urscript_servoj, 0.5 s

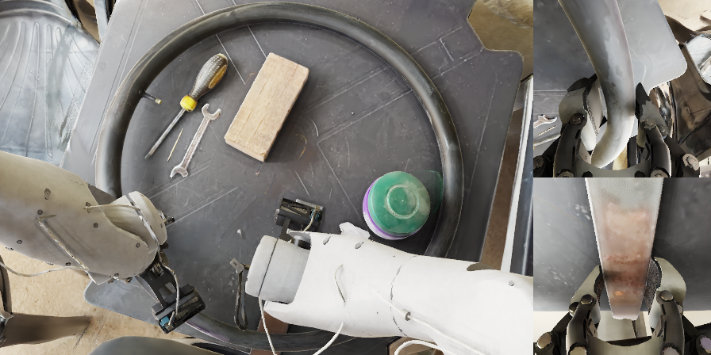R joints 29 -89 -51 -109 104 39 -3, 275 -38 13, 0 1 -100, 1 -100 -1, 46. L joints -37 -60 57 -128 35 -30 -35, 235 188 56, -8 5 -100, -79 60 10, 29. Camera 221 -25 1073, 20 6 -98, 31 -95 0
servoj([0.5057, -1.5486, -0.8894, -1.8996, 1.8185, 0.6737, -0.0594]) # right
rq_move(157) # right
servoj([-0.6393, -1.0446, 0.9996, -2.2309, 0.6083, -0.5173, -0.6096]) # left
rq_move(193) # left

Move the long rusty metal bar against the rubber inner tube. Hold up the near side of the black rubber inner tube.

servoj([0.5947, -1.5350, -0.8659, -1.9432, 1.8467, 0.6896, -0.0202]) # right
rq_move(252) # right
servoj([-0.7851, -1.0676, 0.9211, -2.1954, 0.3858, -0.7324, -0.6489]) # left
rq_move(255) # left
